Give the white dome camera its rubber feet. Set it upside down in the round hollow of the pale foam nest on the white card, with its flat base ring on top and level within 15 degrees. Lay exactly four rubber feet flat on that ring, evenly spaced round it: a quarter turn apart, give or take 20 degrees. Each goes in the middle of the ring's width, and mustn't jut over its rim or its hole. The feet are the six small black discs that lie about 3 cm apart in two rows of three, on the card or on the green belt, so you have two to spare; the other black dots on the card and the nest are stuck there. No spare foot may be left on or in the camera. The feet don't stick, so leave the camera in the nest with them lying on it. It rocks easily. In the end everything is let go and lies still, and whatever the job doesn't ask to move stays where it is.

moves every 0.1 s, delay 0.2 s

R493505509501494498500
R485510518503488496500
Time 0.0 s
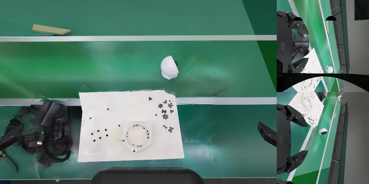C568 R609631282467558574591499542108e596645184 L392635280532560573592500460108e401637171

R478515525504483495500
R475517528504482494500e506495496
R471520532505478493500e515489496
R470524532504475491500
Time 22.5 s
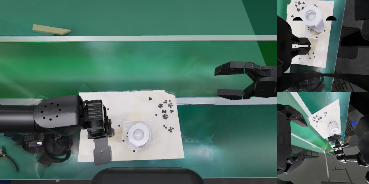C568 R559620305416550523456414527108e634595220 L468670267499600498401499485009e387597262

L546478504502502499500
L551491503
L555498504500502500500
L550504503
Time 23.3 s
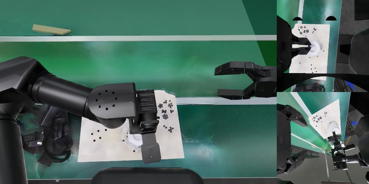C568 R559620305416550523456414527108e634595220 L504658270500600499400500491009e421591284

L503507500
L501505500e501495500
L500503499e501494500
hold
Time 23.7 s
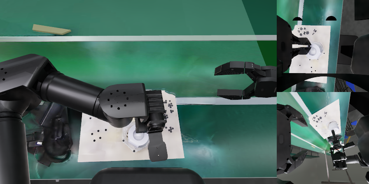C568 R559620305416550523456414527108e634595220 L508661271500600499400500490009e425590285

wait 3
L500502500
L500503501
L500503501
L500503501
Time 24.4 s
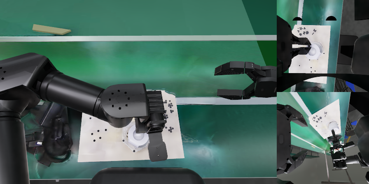C568 R559620305416550523456414527108e634595220 L507662271500600499400500490009e426589285

L500502500500501500512e501493500
L500502500500501500512e501492500
L500500502501500500509
hold
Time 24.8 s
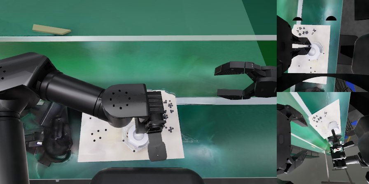C568 R559620305416550523456414527108e634595220 L507662271500600499400500491014e426588285

L495495501
L489490501
L475488504
L464489506
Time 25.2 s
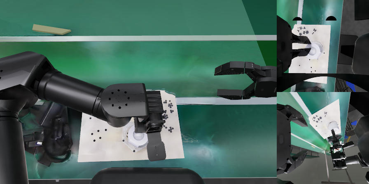C568 R559620305416550523456414527108e634595220 L506662271500600500400500491019e423587284

L450493508500499500500
L442496509
L441506509500498500500
L446513509500497500500
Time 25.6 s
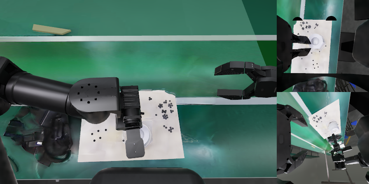C568 R559620305416550523456414527108e634595220 L489658273500600499400500490019e407585278

L454528507500497500500
L461538507500497500500
L469547502498497500500
L476549503498496500500e487525484
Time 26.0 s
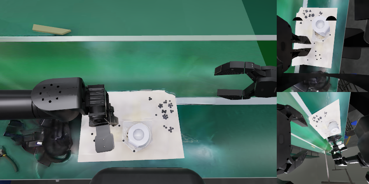C568 R559620305416550523456414527108e634595220 L470663277500600502401500487019e389587265

L484542500498497500500e493523490
L491533498
L497519499
L499512498
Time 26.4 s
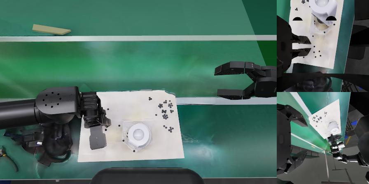C568 R559620305416550523456414527108e634595220 L459683279500600501401500483019e383596258

L501505499
L501502499
hold
hold
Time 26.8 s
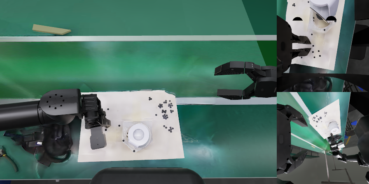C568 R559620305416550523456414527108e634595220 L458687278500600500402500483019e383598258

hold
hold
hold
hold
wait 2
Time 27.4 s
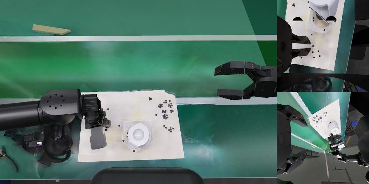C568 R559620305416550523456414527108e634595220 L459687278500600500401500483019e383598258

L501505496
L501510492
L501513489
L501514489
L501512492
L500509495
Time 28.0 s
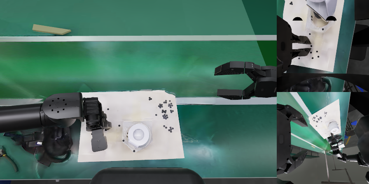C568 R559620305416550523456414527108e634595220 L459691276500600500402500483019e383599258

L500506498
L500505499
L500503499500499500488
L500502499500499500488
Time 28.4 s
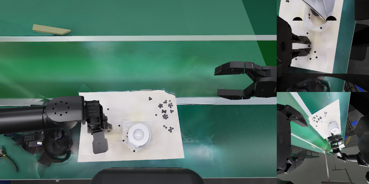C568 R559620305416550523456414527108e634595220 L459693275500600500401500483019e384601258

L500502499500500500491
L499501499
hold
hold
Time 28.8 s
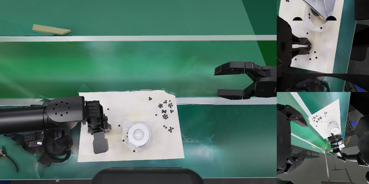C568 R559620305416550523456414527108e634595220 L460694275500600500402500482009e384601258

L499496499
L499491499
L500485500
L500483501
L500489501
L500496501
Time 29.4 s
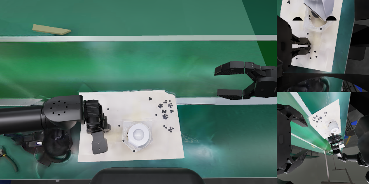C568 R559620305416550523456414527108e634595220 L459690274500600500402500482009e383600257

hold
hold
L505486499
L511474498500501500500
L518461499501503500500
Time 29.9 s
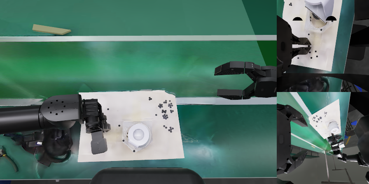C568 R559620305416550523456414527108e634595220 L460688274500600499402500482009e383598257

L521454497501503500500
L525450498502503499500
L527451498502503499500e517488518
L532461499501503499500e525491523
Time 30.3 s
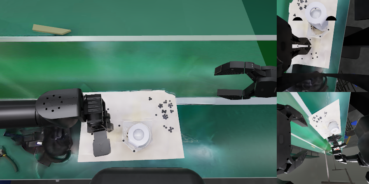C568 R559620305416550523456414527108e634595220 L466672272500600499401499485009e387594262

L537472499501503499500
L541485502
L544494503501502500500
L538502502
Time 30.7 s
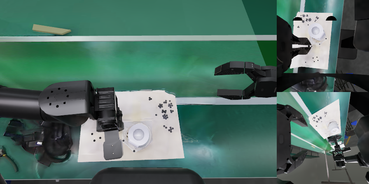C568 R559620305416550523456414527108e634595220 L478659271500600499401500489009e395590270

L531507501
L520510500e521495509
L511511500e512493505
L502507502
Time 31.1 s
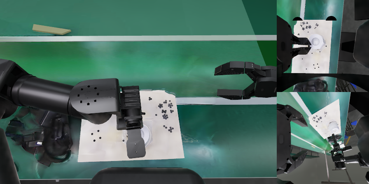C568 R559620305416550523456414527108e634595220 L494659273500600500400500491009e410590280

L500505501
L500503501
L501502500
hold
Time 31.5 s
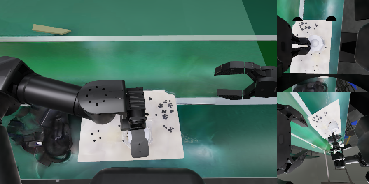C568 R559620305416550523456414527108e634595220 L496661273500600500400500491009e413588281

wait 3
L501502500
L501502500
L500502500
L501502500
L500502500500501500512e502493500
L500501500500501500512e501491500
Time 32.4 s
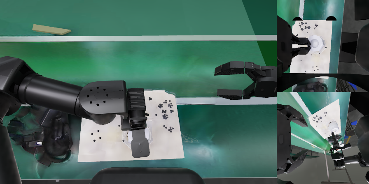C568 R559620305416550523456414527108e634595220 L496662273500600500400500490009e413588281

L499499502500500500509
hold
L496495500
L492490499
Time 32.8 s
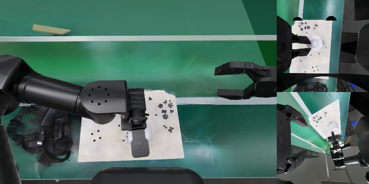C568 R559620305416550523456414527108e634595220 L496663273500600500400500491019e414587281

L479487497
L468488495501499500500
L456494494
L450500492500499500500
